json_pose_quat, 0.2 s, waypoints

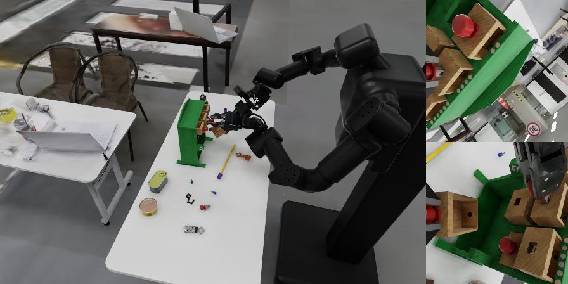R 511 -119 148, 63 43 -65, 56 -83 0, 20. L 572 -28 225, 95 -19 -24, 4 -70 71, 20. Camera 330 950 1042, 17 -70 -69, -97 -24 0
{"right": {"position": [0.511, -0.119, 0.148], "rotation": [0.123, -0.868, -0.266, -0.401], "gripper": 0.020}, "left": {"position": [0.572, -0.028, 0.225], "rotation": [0.300, 0.750, 0.244, 0.537], "gripper": 0.020}}

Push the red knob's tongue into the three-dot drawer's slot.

{"right": {"rotation": [0.123, -0.868, -0.266, -0.402], "gripper": 0.008}, "left": {"position": [0.578, -0.027, 0.225], "gripper": 0.018}}
